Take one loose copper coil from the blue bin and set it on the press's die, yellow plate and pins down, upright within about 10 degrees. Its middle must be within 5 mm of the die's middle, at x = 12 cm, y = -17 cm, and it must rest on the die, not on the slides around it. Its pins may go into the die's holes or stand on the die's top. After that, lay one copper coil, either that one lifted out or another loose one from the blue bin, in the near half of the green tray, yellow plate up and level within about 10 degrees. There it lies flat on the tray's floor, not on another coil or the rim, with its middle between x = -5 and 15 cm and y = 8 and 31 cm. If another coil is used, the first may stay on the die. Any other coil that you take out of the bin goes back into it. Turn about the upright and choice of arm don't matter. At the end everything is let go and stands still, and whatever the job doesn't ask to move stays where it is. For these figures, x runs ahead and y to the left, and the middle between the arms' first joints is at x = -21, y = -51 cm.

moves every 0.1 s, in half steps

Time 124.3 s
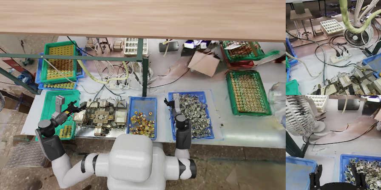C567 R550771358490555583599501511071e560768230 L387742337533558574591500459071e386746222

L516504501499502502466
L531510504496506502466
L566520509495512504477
L590528513494516505494e482482502
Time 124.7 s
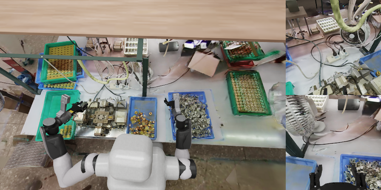C567 R550771358490555583599501511071e560768230 L396745339536560572589501455038e385746223

L617534513490522508500e477480513
L627546509488524511500
L636542513489526509500
L638540515490526508500
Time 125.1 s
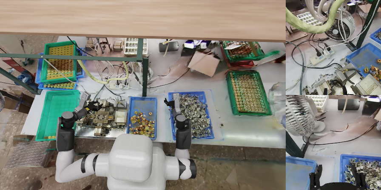C567 R550771358490555583599501511071e560768230 L421753341542568560581502442037e381743230

L636538513492526509500
L639540510492526509500e482486587
L636540511490524510500e464456599
L631544507489524512500
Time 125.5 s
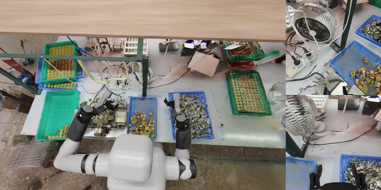C567 R550771358490555583599501511071e560768230 L448762344547574548571501429037e378740248

L625546508489524512500
L629546506489524512500
L627546502491522513500e531470628
L628548498492522512500
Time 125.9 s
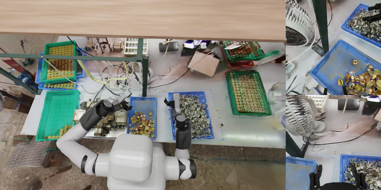C567 R550771358490555583599501511071e560768230 L474772344547581535560500420037e382735272

L623556487493520514500
L621564476490518515500e577498596
L611576472491516516500
L599584476490514518500
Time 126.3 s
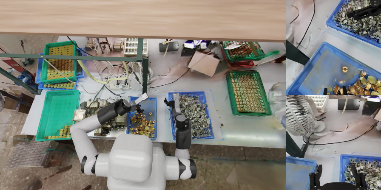C567 R550771358490555583599501511071e560768230 L496787340541588524551500414037e397736289

L580582472489512516500e582506554
L560572483493508514500
L537552492495504511500
L525536493497504508500
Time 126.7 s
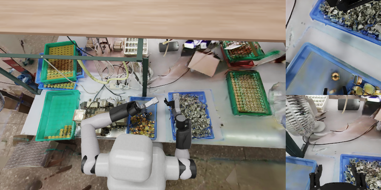C567 R550771358490555583599501511071e560768230 L507799337534592518546500411037e409737296

L509516497e510482517
L504506498e500480514
L497500505
L496502502
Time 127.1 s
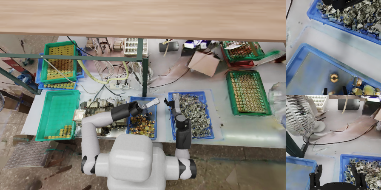C567 R550771358490555583599501511071e560768230 L508801336533593517545500411037e411736298

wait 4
L507510505
L513522506
L521534505
L523542506e522482520
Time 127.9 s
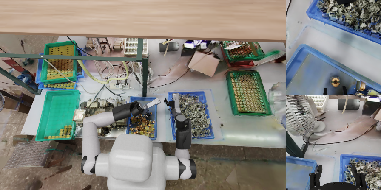C567 R550771358490555583599501511071e560768230 L510806338534593518546500411037e413736299

L519540504e520476524
L510534507
L509528501
L506524499
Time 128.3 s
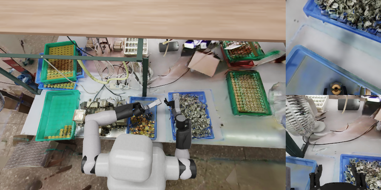C567 R550771358490555583599501511071e560768230 L512812340533593518546501411037e416733302

L505518496e508488510
L505512493e507484512
hold
hold
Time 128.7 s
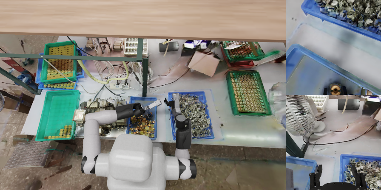C567 R550771358490555583599501511071e560768230 L512814339533593518546501411037e417731303

hold
hold
hold
hold
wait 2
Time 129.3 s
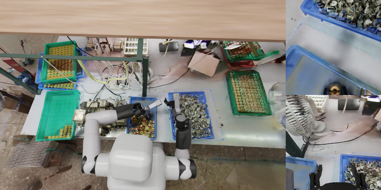C567 R550771358490555583599501511071e560768230 L513814339533593517545500411037e417731303

L500500500498500499475
L500500500500500500475
L499500502500500500483
L500502500500500500489
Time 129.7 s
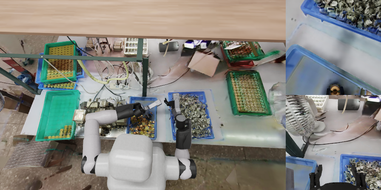C567 R550771358490555583599501511071e560768230 L513814339533593517546500411024e417731303

L500502500500500500489
L500502500500500500489
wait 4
L498486499
L498472499
L492436504503498495490
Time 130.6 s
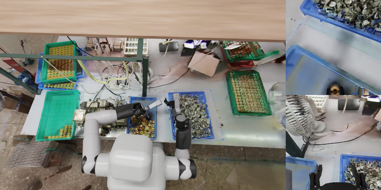C567 R550771358490555583599501511071e560768230 L513811338533593517545500411024e415730303

L484410509505498493490
L459394511506496492490e435448499
L439384514507494490490e416436491
L410394521508494491490
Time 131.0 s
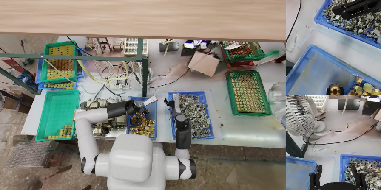C567 R550771358490555583599501511071e560768230 L503791339538590520548499412024e402721301

L398404518507492490490
L385422516507490493490
L380430512506490495490
L372448509505490496490
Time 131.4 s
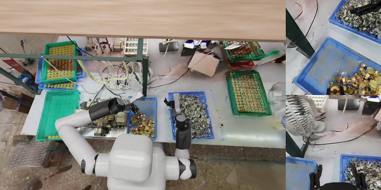C567 R550771358490555583599501511071e560768230 L484778340541588524552499414024e384713291

L368458509505490496490
L364478504502488497490
L362490503503486499490
L363502488499482504490
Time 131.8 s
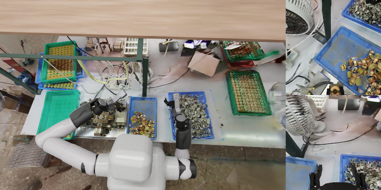C567 R550771358490555583599501511071e560768230 L454774341540587529559500419024e369704268

L366504476498480503490
L373504459495472504490
L372508446493466507490
L382514439492466509490
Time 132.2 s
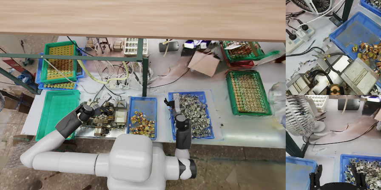C567 R550771358490555583599501511071e560768230 L429775332531589533574500432024e363697247

L385520441492466509490
L405522452493474507490
L420524462494480505490
L445518477495488504490e505474475
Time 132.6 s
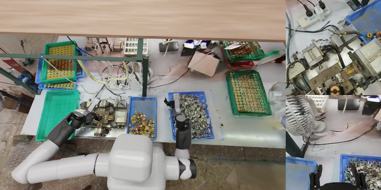C567 R550771358490555583599501511071e560768230 L412779324522592533583500445024e364693234

L461512486496492502490e503478488
L483504493
L492500497
L499496502
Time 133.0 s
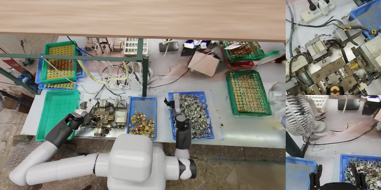C567 R550771358490555583599501511071e560768230 L408781322520593532585500447024e364690232

L499496502
hold
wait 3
L505510506
L509518511
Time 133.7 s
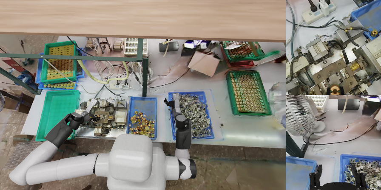C567 R550771358490555583599501511071e560768230 L408782323519592533585501448024e364690233

L514528512
L513532513
L510530510
L508526503
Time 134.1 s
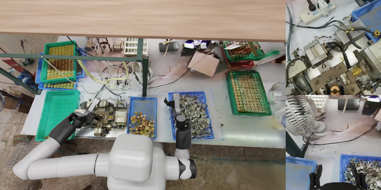C567 R550771358490555583599501511071e560768230 L410786326520592533585500448024e363693238

L504518501
L503512499
L500506500
L501504498
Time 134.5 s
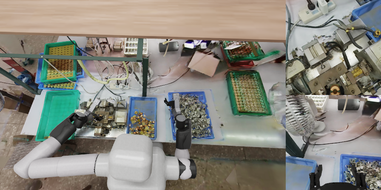C567 R550771358490555583599501511071e560768230 L410789326520592532585500448024e363693239

hold
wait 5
L500502500500500500522
L500502500500500500522
L499500502500498500517
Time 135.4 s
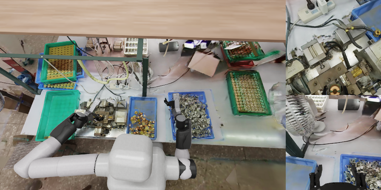C567 R550771358490555583599501511071e560768230 L410789326520593532585500448042e363693239

hold
hold
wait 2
L502484501
L503470499500502500500
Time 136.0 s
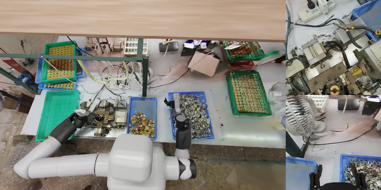C567 R550771358490555583599501511071e560768230 L411788325520593532585499448044e363693239

L522440510505510496500
L540420520508518496500
L582434537515534489500
L614460546521548483500
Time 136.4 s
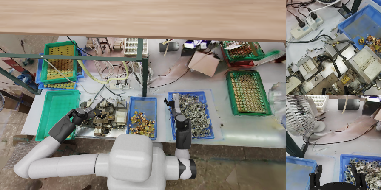C567 R550771358490555583599501511071e560768230 L423776330532589533574499433044e363694241

L637486531517556482500
L637496519512558486500
L642500495507562490500
L642498481505562493500
